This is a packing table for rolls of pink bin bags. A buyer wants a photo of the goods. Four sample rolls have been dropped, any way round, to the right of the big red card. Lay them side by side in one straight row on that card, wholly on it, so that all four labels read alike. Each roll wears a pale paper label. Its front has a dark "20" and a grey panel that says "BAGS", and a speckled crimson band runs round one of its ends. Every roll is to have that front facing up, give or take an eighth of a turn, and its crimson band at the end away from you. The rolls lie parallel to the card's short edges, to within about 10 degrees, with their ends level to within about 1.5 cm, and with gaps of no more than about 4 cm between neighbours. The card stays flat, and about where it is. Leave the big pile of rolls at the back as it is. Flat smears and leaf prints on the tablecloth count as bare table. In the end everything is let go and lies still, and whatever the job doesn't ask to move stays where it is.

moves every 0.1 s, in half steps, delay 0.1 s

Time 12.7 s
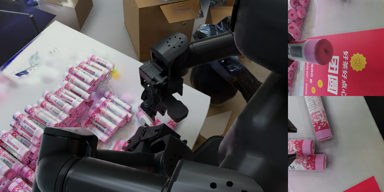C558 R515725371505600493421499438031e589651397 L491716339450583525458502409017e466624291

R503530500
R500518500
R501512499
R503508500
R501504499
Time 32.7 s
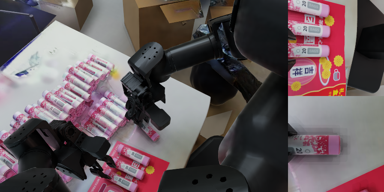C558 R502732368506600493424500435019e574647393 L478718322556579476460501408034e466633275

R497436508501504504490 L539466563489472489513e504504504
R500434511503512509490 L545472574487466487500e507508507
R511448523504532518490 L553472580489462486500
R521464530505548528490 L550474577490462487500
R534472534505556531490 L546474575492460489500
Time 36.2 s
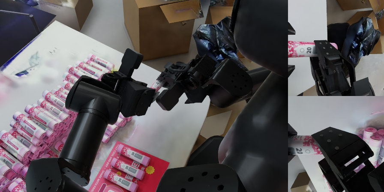C558 R519703395456578544435438544019e622660380 L512703384560566546572482433047e471639279

L500506500500500503460
R501500499 L501504499501500501460
L501502499500500500464
R500498500 L501500499500500500482
R500498500500500500530 L500500500500500500483
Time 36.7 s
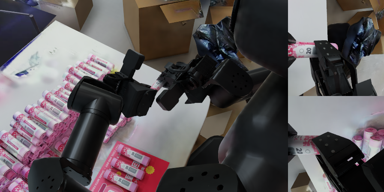C558 R519703395456578544435439544019e622660380 L512704385559566546572483433018e471639279

R500498500500500500530 L500500500500500500483
R513476487501500499525
R526454475501500499508
R541426454 L494502489499506501490
R556410443 L487504479500514503490
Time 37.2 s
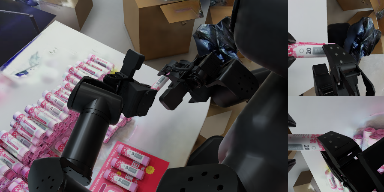C558 R524694391457578545434438544047e624660380 L513704384560566545570482431018e470638279

R540434455 L462514442501536507490
R521466473 L444524409501554510490
R511490489e513504479 L426532390501560513490
R503498494e512504477 L426530385503562514490e490492476
R503502497 L423528382504560513490e496500476
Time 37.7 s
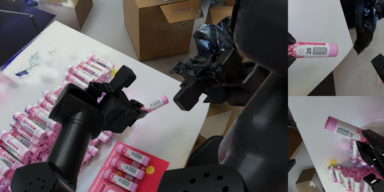C558 R529684385456578544434438543048e628659378 L500709361569571515532489406018e467635275

L426526385503558509490
L425524383501556510490
L420524382503552511490
L420520382503550509490
Re507504482 L422518380503548509490
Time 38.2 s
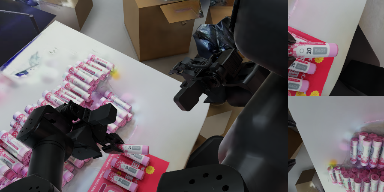C558 R529684385456578544434438544048e628660376 L485714333564575485485493401018e466634272

Re509504480 L430514395504540507490
L436512406503534506490
L457508442500520503490
L476504470500510503490
L493500493
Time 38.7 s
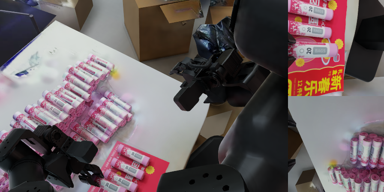C558 R530684385456578544434439544048e629660374 L471717311554578469457494410018e466634271

L496498499
hold
hold
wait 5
L503510497
L504522496
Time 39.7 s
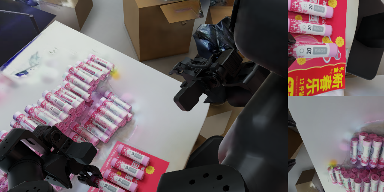C558 R530684385456578544434438544048e629660374 L470717311553579469456494410018e466634271

L513544493501498499490
L518562490
L519560487
L516548490
L509530494
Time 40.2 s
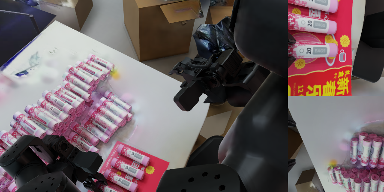C558 R530684385456578544434438544048e629660374 L473728309553579469456495410018e470639277

L506516497
L503506500500500500514
L504502501501500499513
L499484504501500499510
L493466507
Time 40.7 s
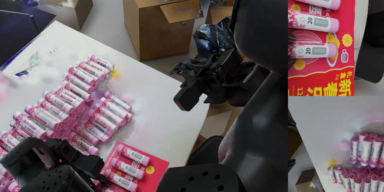C558 R530684385456578544434438544048e629660374 L473730308553579469456495410029e471639278

L484442513
L484428518
L481428532508506500500
L483432545516512502500
L478434561523518503540e479456524
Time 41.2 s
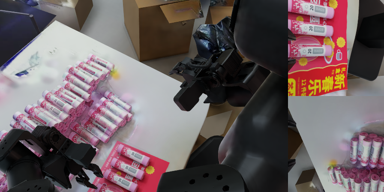C558 R530684385456578544434438544048e629660374 L469716313553580471454497411029e466633272

L475432569527520504540e483454537
L481452549518516504540
L491474528510508502540
L498492513503502500535
L499496507501500501523
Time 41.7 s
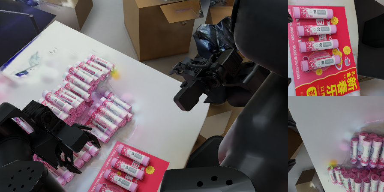C558 R530684385456578544434438544048e629660374 L465704324548585477444509418088e463626277

L500500503500500500509
hold
hold
hold
hold
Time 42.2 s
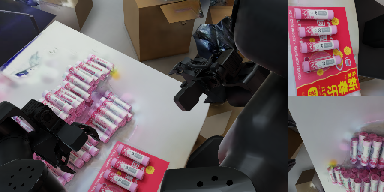C558 R530684385456578544434438544048e629660374 L465704324548585477444509418104e463626277

hold
hold
hold
hold
hold
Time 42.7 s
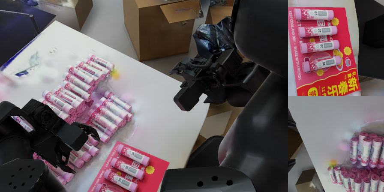C558 R530684385456578544434438544048e629660374 L465704324548585477444510418104e463626278

hold
hold
hold
hold
hold
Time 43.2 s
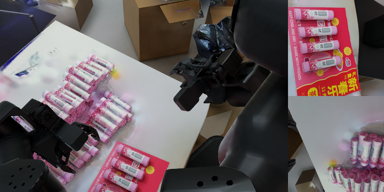C558 R530684385456578544434438544048e629660374 L465704324548585477444510418104e463626278

done
